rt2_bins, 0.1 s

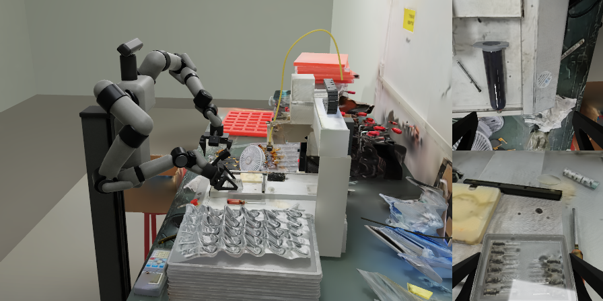R 382 -30 205, 86 14 -49, 17 -99 2, 81. L 286 174 244, -5 -1 -100, -100 0 5, 89. Camera 532 -1752 972, -10 93 -34, 99 10 0

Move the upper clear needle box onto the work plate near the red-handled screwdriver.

0 128 128 128 128 128 128 142 129 130 128 128 127 128 3
